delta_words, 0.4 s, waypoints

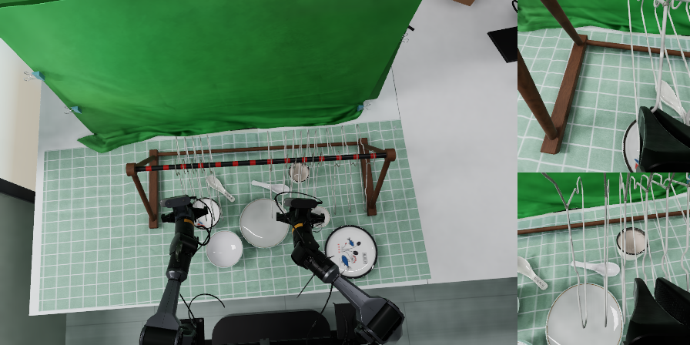R 124 1318 229, -1 71 70, 100 4 -2, 14. L -240 1366 244, -13 72 69, 98 0 19, 2. Camera 1524, 0 97 24, 100 0 0

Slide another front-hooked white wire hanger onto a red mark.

R right 60 down 10 away 10 tipaway 2 cw 2 tipright 2 open 1 L left 29 up 7 near 4 cw 7 close 2
